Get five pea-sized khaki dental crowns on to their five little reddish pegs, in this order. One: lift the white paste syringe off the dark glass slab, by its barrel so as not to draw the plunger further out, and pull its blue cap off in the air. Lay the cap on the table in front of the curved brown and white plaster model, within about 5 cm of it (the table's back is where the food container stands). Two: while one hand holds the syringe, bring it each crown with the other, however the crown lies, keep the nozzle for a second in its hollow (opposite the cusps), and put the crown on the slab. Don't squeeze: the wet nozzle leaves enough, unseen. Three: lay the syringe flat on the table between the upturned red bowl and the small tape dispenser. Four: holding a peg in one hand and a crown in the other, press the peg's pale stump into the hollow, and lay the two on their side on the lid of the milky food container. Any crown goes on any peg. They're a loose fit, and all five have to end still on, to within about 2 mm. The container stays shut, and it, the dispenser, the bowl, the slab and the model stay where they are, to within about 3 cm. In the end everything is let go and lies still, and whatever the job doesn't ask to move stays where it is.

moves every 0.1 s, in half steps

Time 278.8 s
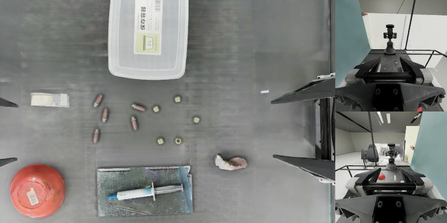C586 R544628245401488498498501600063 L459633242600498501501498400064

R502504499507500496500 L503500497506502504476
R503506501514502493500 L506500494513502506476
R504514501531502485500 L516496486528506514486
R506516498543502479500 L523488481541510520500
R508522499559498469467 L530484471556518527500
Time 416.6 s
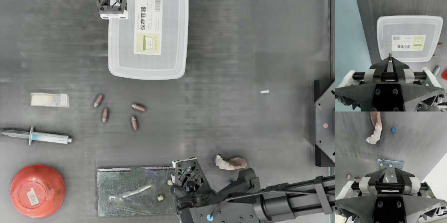C586 R524709209498600498518498402023 L492690308518598500497501400007

R502542499 L505526496498500513493
R500524500 L503522497499500511493
R500512500 L504516499501500508493
R503504501 L502512499500500506493
L501510497
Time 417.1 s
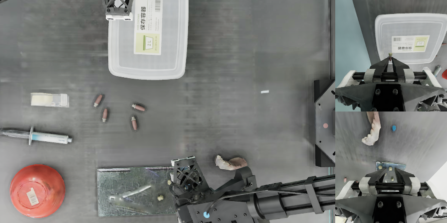C586 R524713209498600498518498402023 L493693308512599500496501400007

L499506498
L499508498
L499506498
L499508498
L501504497
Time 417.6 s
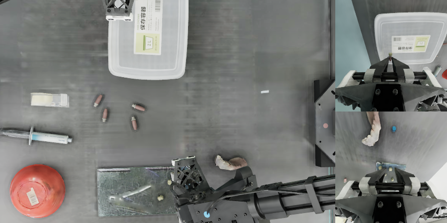C586 R525713210498600498518498402023 L493694308511599500496500400007

hold
hold
hold
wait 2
R497498499500498500477 L500500500500500500514
R498498501500498500477 L500500500500500500511
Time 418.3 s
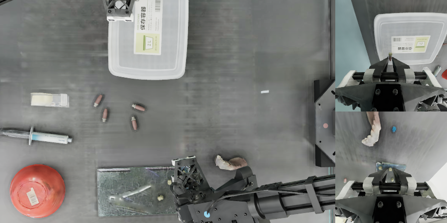C586 R525713210499600498518498402010 L493694307511599500496500400013

R499500498500498500490 L500500500500500500508
R498498501500500500491
R497498499500500500491
R498500501500498500491
R497474499 L500482500
R497450499 L501468502501500497500
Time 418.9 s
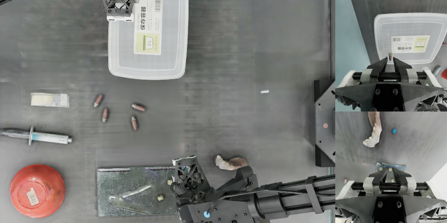C586 R525713210500600498519498402010 L493694307511599500496500400017

R498406524499508503491 L501458502
R499374551499514504491 L503452501
R502372599498528505491 L502456487501486496500
R509384630499538504491 L504466473501474496500
R516428645499542503491 L507472447497460499500
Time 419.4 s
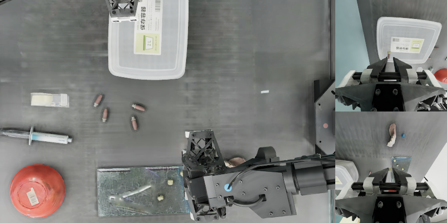C586 R527690227499600498503498400010 L494689305511599500508499400017

R523468642500542500491 L502482427494448502500
R519488604500532500491 L502486406492434503508
R513494569500524500491 L500488396493424504508
R510496530500510500491 L501488386494416506505
R505498513 L501490381496412506500
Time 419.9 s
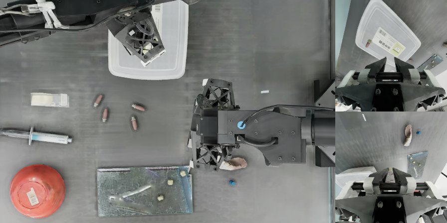C586 R529687245499600498484498401010 L497688284506600499564496424025

R504498505 L501490379496410506500
R503498503 L500492377496412506500
R503498503 L500492384498416507500
R503496503 L495494387501418508500
L495518400500426506500
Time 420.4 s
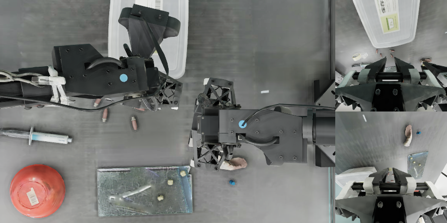C586 R530687245499600498483498401010 L499688258501600499599499486025

L494538409502434506500
L495564430502448506500
L493586448502460506500
L488584472502476506500
L487570487502488506500
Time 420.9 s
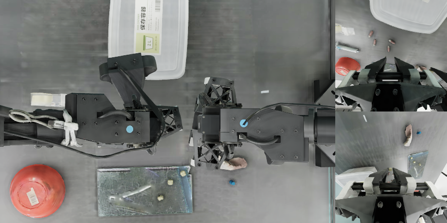C586 R530687245498600498483498401010 L500699245500600500598500520025

L487544500502496506500
L487526505
L487518506
L485516505
L485516505
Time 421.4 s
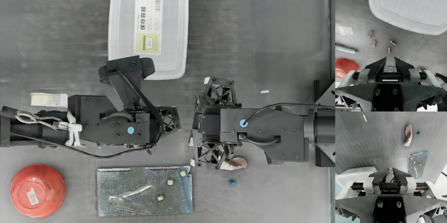C586 R530687245498600498483498401010 L499703245499600500598501521025

L489510504
L492506503
L497504503
hold
hold
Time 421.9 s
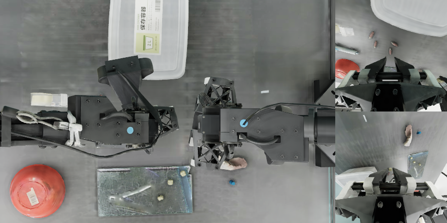C586 R530687245498600498483498401010 L498704245498600501598502521025

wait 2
L500512500
L498524501
L501540502
L501554502
L501548502
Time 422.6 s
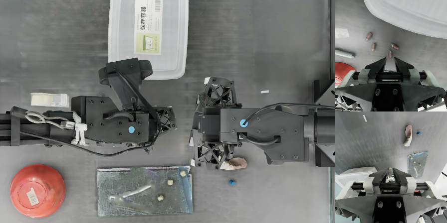C586 R530687245498600498483498401010 L498711245497600501598502521025

L498542501
L500522500
L500510500
hold
hold
hold
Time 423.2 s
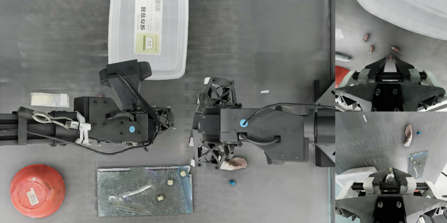C586 R530687245498600498483498401010 L498715245498600501598502521025

L500502500500500500474
L501500502500500500474
L500500500500500500488
L501498502500500500493
L503500501500500500493
L501500502500500500493
L500478500
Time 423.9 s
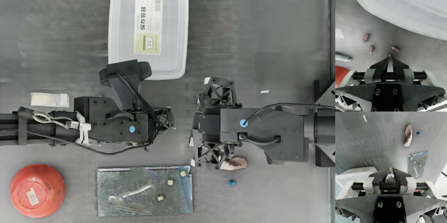C586 R530687245498600498483498401010 L498715245498600501598502521007

L500454500
L504408499501510489493
L514366497500520477493
L517358494505540458493
L508376493508554449493
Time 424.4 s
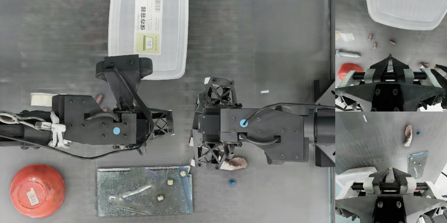C586 R530687245498600498483498401010 L498697245510600502599490505007

L511418490517570433493
L511450483525580424493
R477484493 L512472479539586417493
R453468487501496502491 L512478479550586411493
R412460473501492502491 L514478478563580406493
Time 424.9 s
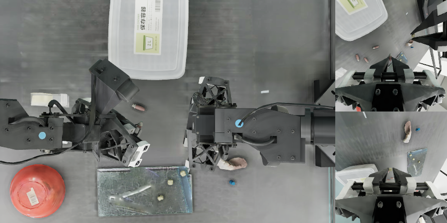C586 R527684245498600498483498401010 L500690242558581502569451447007

R383456460498490501491 L510478480571572406493
R376474454498490501491 L509476484574554409493
R380490452498490501491 L506480481578546412493
R414504464501492502491 L502490480575532422493
R449510473 L498494482566522429493
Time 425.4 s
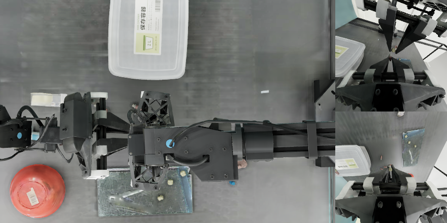C586 R503679238497600498489498401010 L502686238598522498503479402007

R475512483 L491502486551512444493
R487512487 L486508490537506460493
R492510490 L487510492522504478493
R494506489 L489510493509502490493
R497504491 L490506497
